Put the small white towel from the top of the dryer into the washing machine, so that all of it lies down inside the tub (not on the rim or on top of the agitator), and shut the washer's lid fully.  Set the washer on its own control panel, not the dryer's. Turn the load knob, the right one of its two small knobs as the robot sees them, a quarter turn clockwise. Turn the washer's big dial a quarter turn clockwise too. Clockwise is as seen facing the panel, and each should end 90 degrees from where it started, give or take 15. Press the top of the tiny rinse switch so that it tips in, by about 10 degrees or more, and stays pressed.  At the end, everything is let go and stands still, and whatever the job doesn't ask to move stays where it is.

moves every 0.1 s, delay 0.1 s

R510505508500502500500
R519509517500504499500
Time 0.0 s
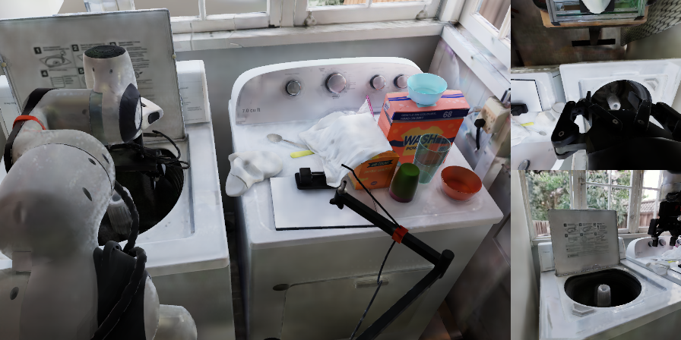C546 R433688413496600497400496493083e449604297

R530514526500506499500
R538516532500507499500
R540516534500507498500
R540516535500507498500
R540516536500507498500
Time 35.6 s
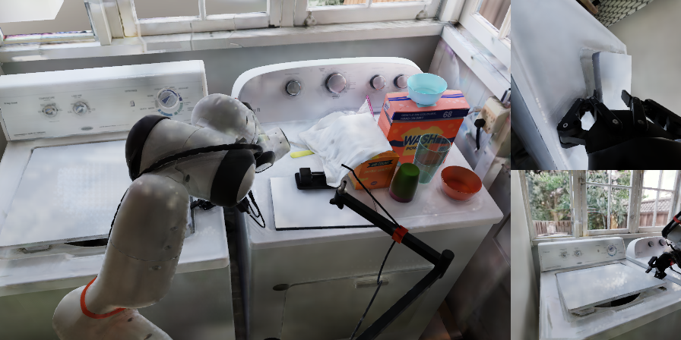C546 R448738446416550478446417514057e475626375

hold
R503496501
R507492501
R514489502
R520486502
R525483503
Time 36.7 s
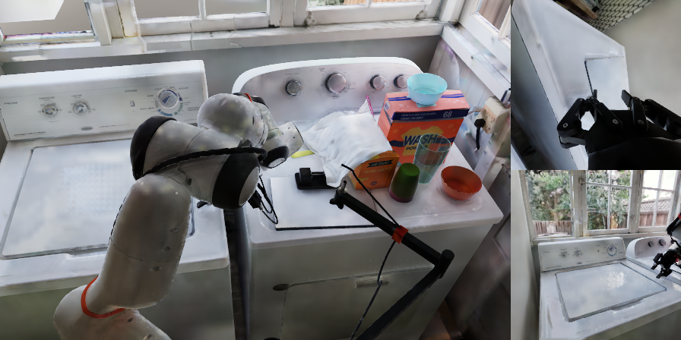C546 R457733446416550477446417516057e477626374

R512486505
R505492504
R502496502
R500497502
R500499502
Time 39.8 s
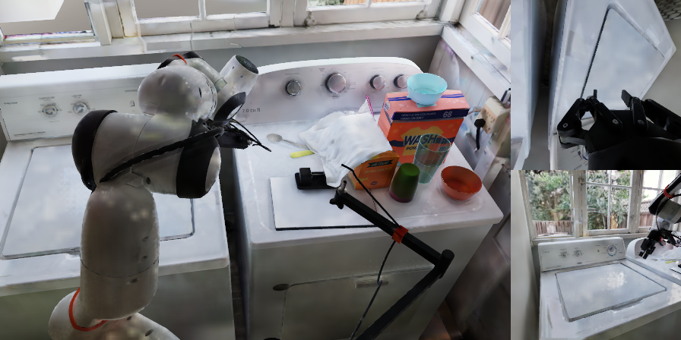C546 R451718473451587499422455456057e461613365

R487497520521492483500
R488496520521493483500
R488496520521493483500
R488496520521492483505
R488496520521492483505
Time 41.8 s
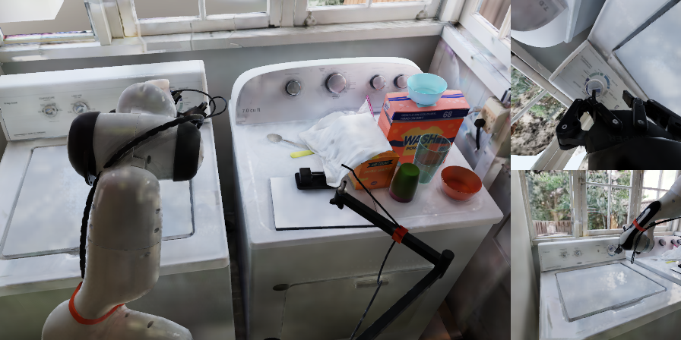C546 R432715524488557582436559450062e453626383

R498502531513500502500
R498502528511500502500
R499502524510501501500
R500501520509501501500
R499500517508501501500
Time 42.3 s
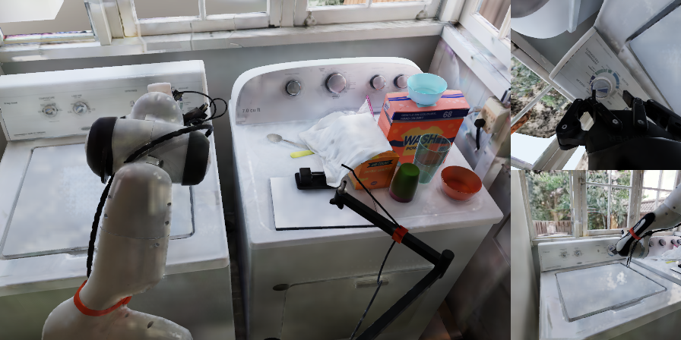C546 R432717533487547587435562457062e455636390

R497499514507500501500
R497499513506500500500
R497499512506500500500
R498499511506501500500
R498499507505501500500
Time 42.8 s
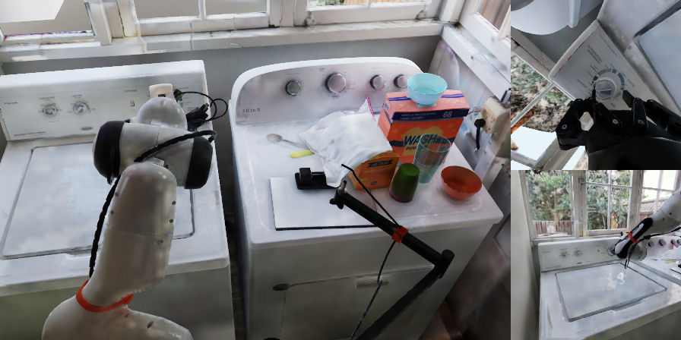C546 R432717537487544589435564459062e455641393

R497499504504501500500
R497498502503500500500
R497497501503500499500
R498497501503500499500
R498497500
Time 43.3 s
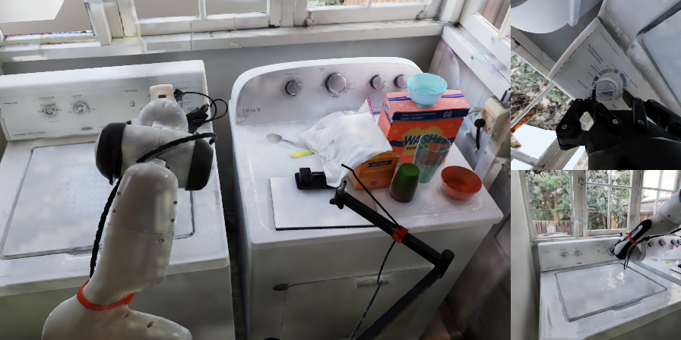C546 R431718539487542590434564460062e455643394

R498498500
hold
hold
hold
R502500500
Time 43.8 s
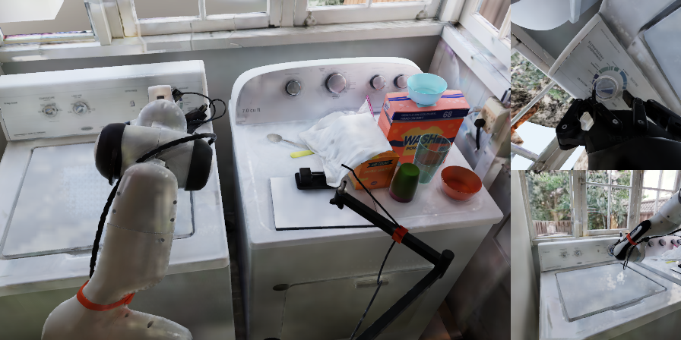C546 R430717539487540591435565462062e455643395

R502500500
hold
hold
hold
hold
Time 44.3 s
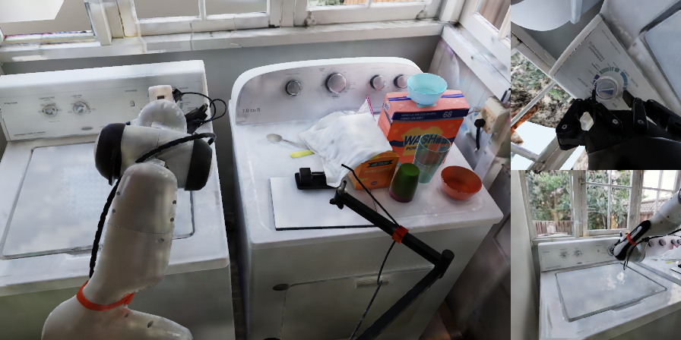C546 R431717539487540591435566462062e455643395

R501501504
R501502508500501501500
R501503511
R500505512
R500507512
R500507511
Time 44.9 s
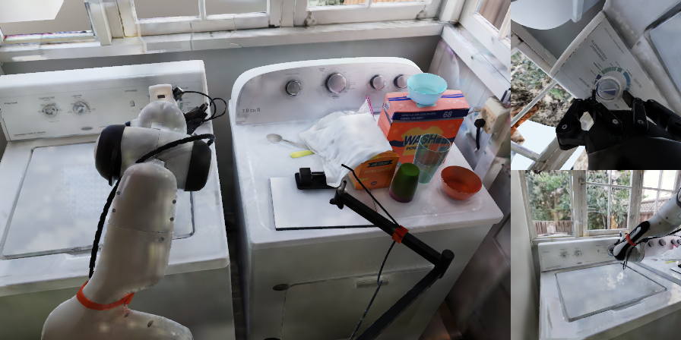C546 R431717541487538591435566463062e454645396

R499507511
R499507511
R499506509
R500506506
R500505504
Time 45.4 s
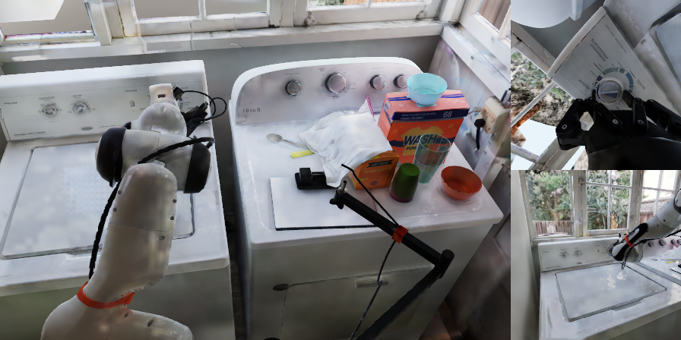C546 R431718544487538592435566464062e454648397

R500505503
R500504502497500501500
R500504502497500501500
R500503501
R501502501
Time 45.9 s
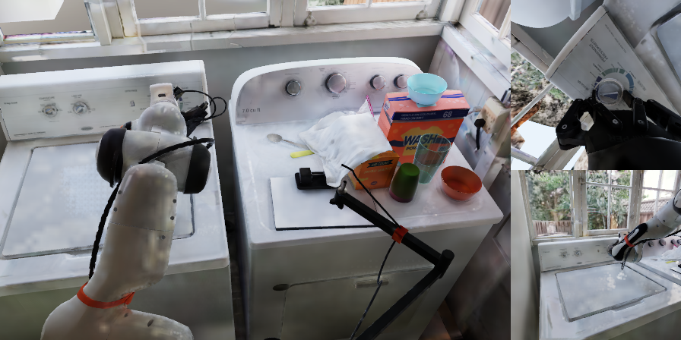C546 R431719544487539591435566463062e454649397

hold
hold
hold
hold
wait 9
R500500499500500500495
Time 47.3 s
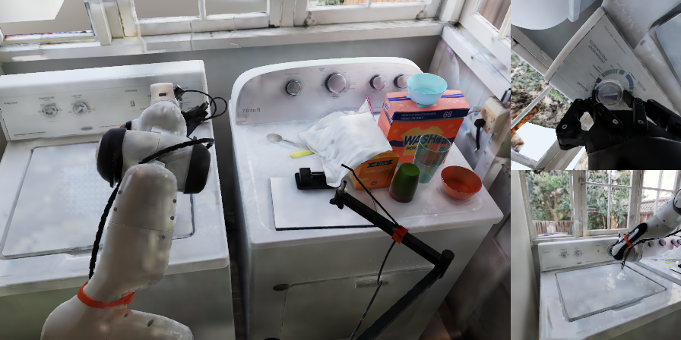C546 R431719545487540591434565462062e454649397

R500500499500500500495
hold
hold
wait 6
R499500500500500500494
R499500500500500500494
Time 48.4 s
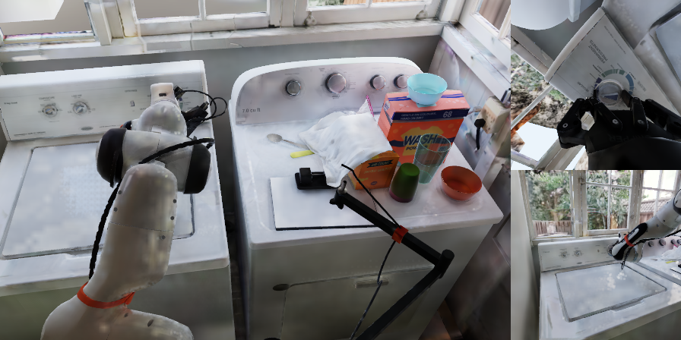C546 R431719545487540591434565462056e454648397

hold
hold
hold
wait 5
R499501501500500500460
R499501501500500500460
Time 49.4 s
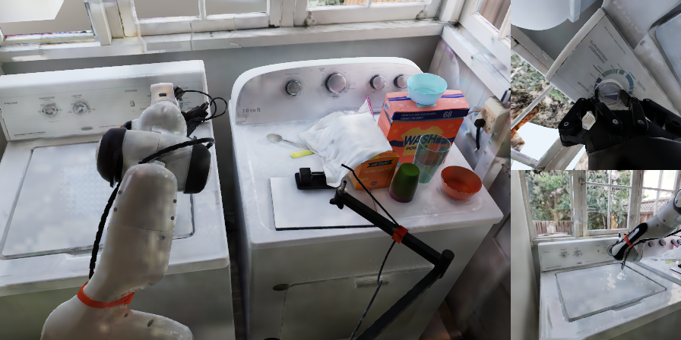C546 R431719544487540591434565463052e454648397

R499501501500500500460
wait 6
R499501501499503509490
R499501501498507517490
R499501501496513530490
R499501501494517539490
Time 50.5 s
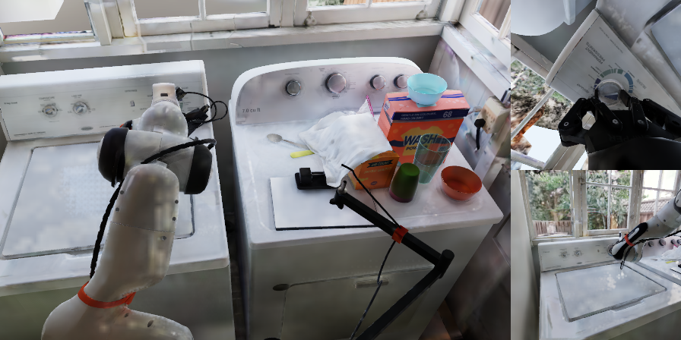C546 R431719544487540591423554466052e455649397

R499501501493521549490
R499500501492523554490
R500500501492525558490
R500500501492526559490
R501500502493525557490
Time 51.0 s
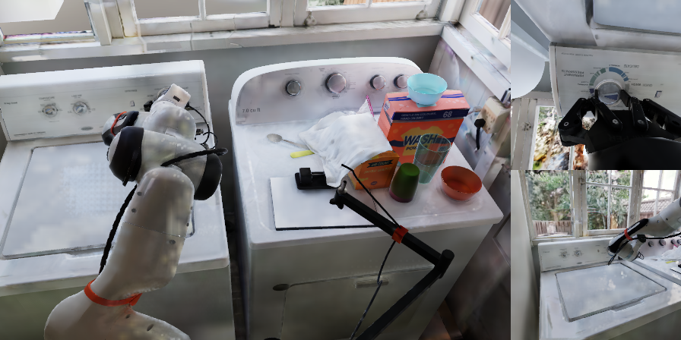C546 R431719544487541590401497487052e460651397

R501500502494524554490
R502500502495520545490
R502500502496517537490
R502500502498512524490
R503501502499507513490
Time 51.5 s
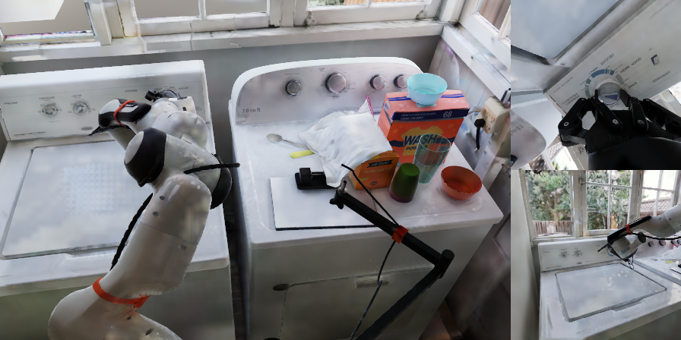C546 R430719544486541590420441514052e465655398

R503501502500504506490
R503501502501503502490
R503501502
R503501502
R503501502
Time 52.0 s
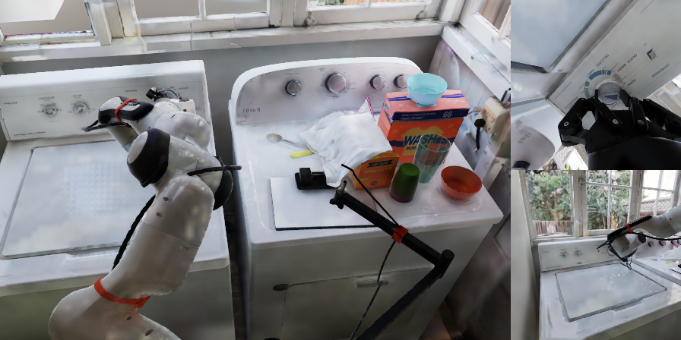C546 R430719544486540590426435517052e466655398

R503501502
R503501501501502500514
R503501501501502500513
R503500500501502500514
R503500499501502500508
R499493485501501499500
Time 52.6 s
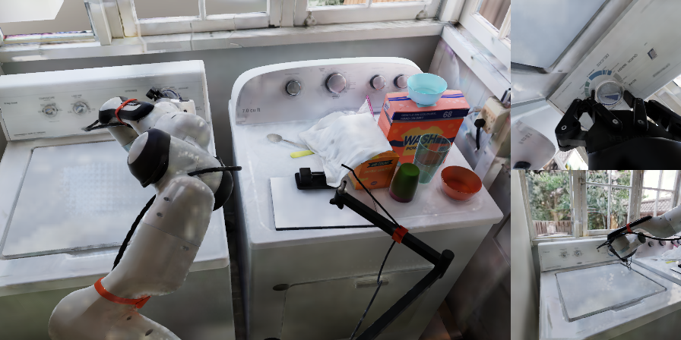C546 R430719544486540590427435518065e466655398

R495486471500500497500
R495487472e504471487
R488489472497495490487
R483490474494491484487
R479492477492488479480
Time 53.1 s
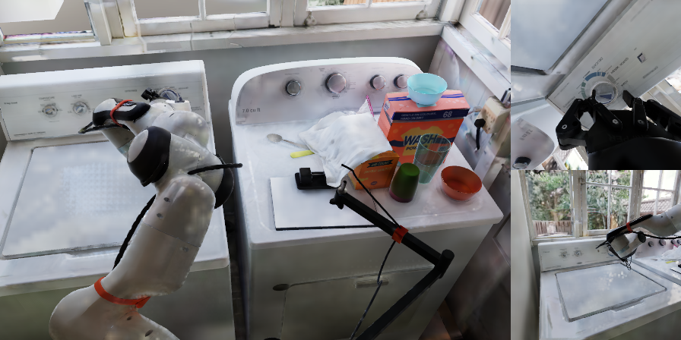C546 R427717540485540590425436516058e465652396

R476491480491486475490
R476489483491485473480
R478488485491485473489
R480487486492486473479
R481485489493486474489
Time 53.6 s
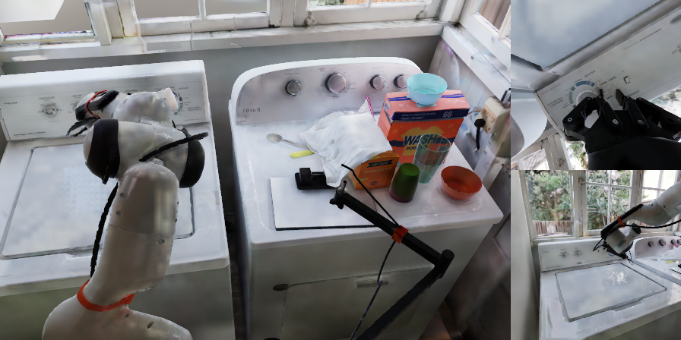C546 R415718536482554582409459508032e449639393

R482486490493487475479
R485488491494488478488
R489490492495490482489e460488482
R497494494496494488500
R501497495496495490489
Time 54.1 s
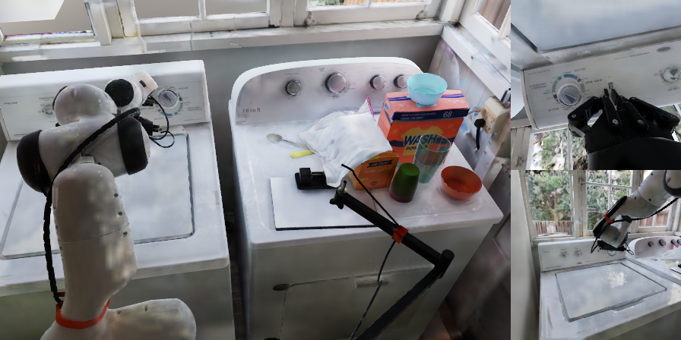C546 R405714534485564575401484494010e427632386

R504498495496496491489
R502497496496496491490
R498495496496496491500
R496495496497495491500
R496496496497496492500
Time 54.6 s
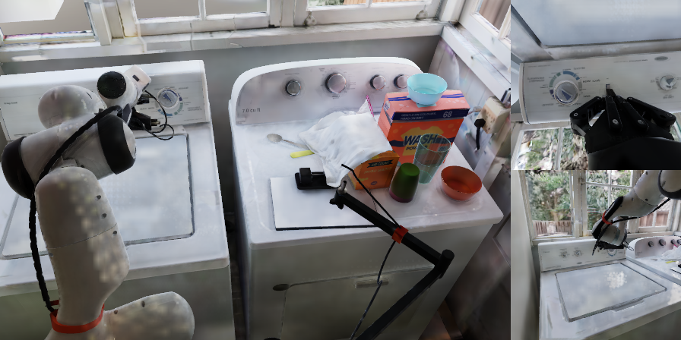C546 R403714533488569571401494488000e422632384

R500497497498497494500
R504498498498499496500
R506498499499500497500
R507498500
R506498500
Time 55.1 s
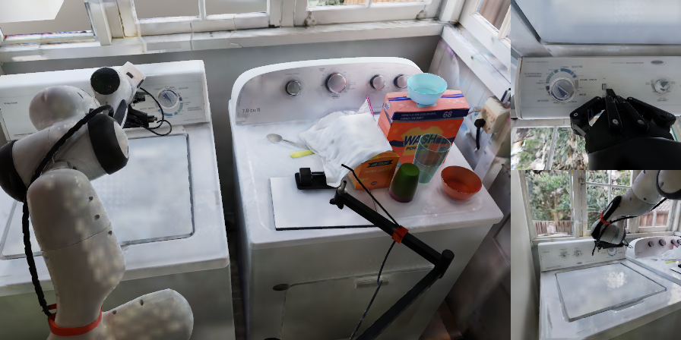C546 R401714532488570570401498486000e419632383

R506499499
R505499499
R503500499
hold
hold
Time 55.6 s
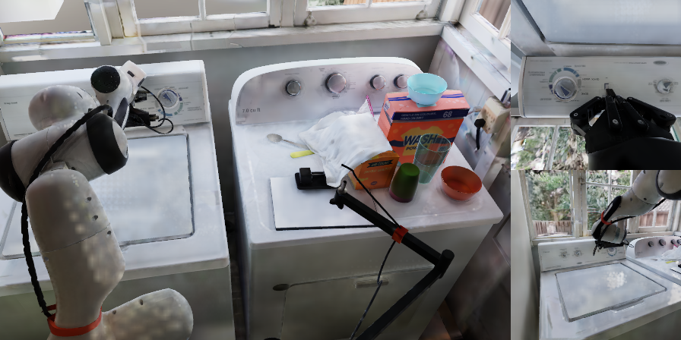C546 R403713533490571570401499486000e419632383

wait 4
R500507503
R500513505
R500513506
R499514510
R498511513
R498507514
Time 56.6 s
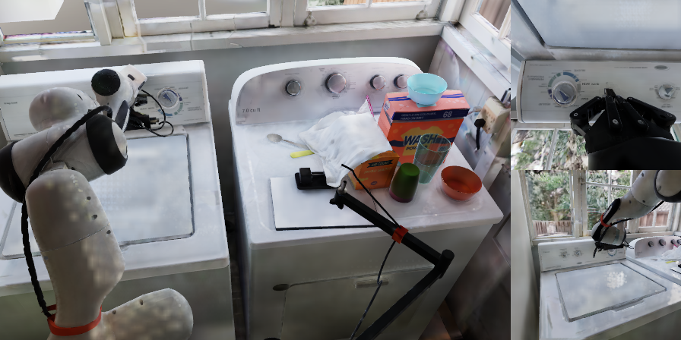C546 R403717532491572569401500486000e419633384

R498505515
R498504515
R498503515
R498503515
R497503515
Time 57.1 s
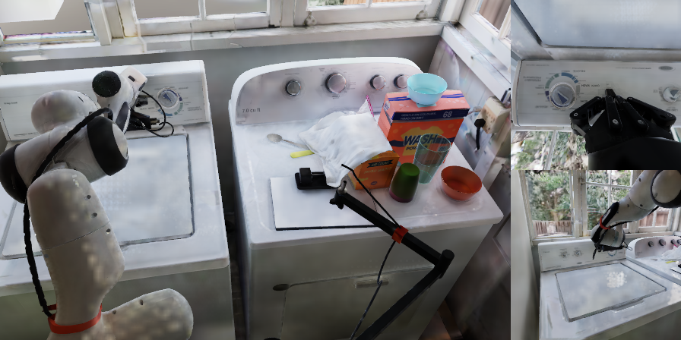C546 R402719535491572569401501487000e418636386

R497503515
R497502513
R498502511
R499501509
R499501508
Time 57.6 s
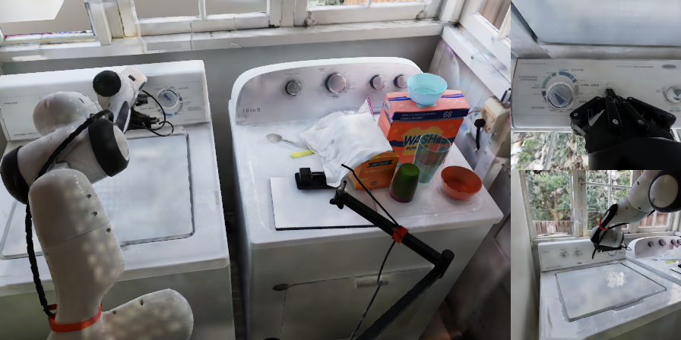C546 R402720537491572569401500487000e418638387

R500500507
R500500507
R500500507
R500500506
R500500500
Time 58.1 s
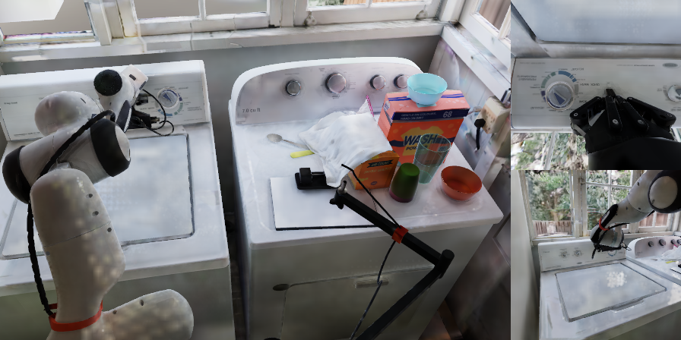C546 R402720538490571569401500487000e418638387

R500500500
R500500499
hold
R497495486
R494490473
R484488465504496495514
R474486459508492490507
R468488462510489485513
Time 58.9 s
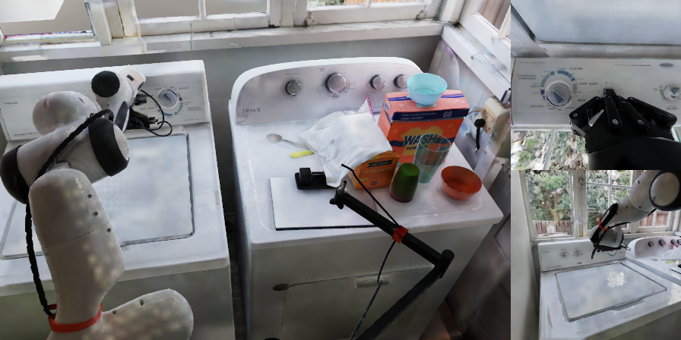C546 R398718535490569571401502485012e416637385

R468493468512487482500
R472495474513487480514
R476496480514487479508
R478497485514487479514
R477498488515486479508
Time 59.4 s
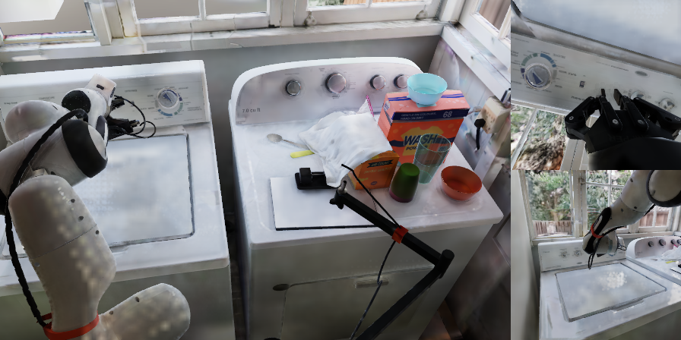C546 R385716528491561579406522472025e409636381

R476499490516486479513
R475498490516486479507
R474498491516487479514
R474497491516487479508
R481495493513490484506
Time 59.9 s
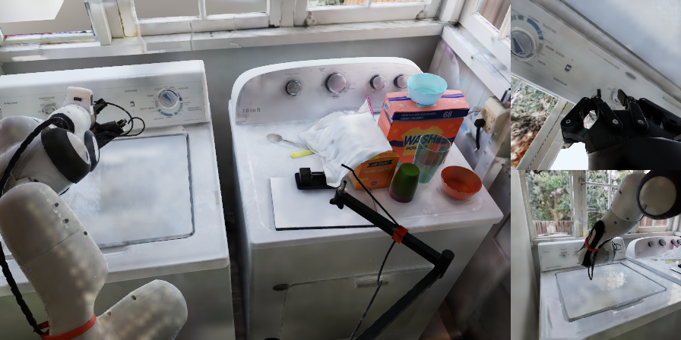C546 R373718526489550586420546463045e401641379

R484495497510493487505
R488494501508495490506
R489492503507496491500
R489492503507496493500
R490493503507497494500
